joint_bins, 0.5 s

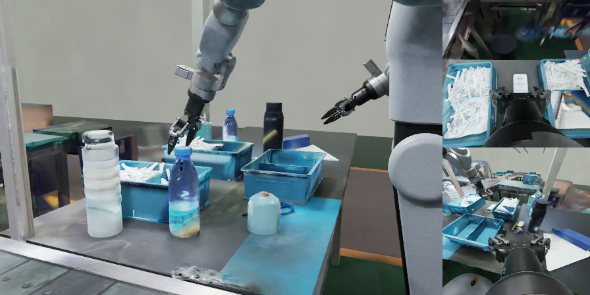R joints -122 73 72 135 20 -31 -37, 299 -349 170, 79 19 -58, 25 -97 3, 102. L joints 158 75 -95 -69 -151 18 -53, 654 19 108, 42 0 -91, 1 -100 1, 102. Camera 52 1022 352, 41 -89 -20, -91 -41 0

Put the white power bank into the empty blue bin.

128 128 128 128 128 128 128 255 134 138 128 148 128 134 133 253
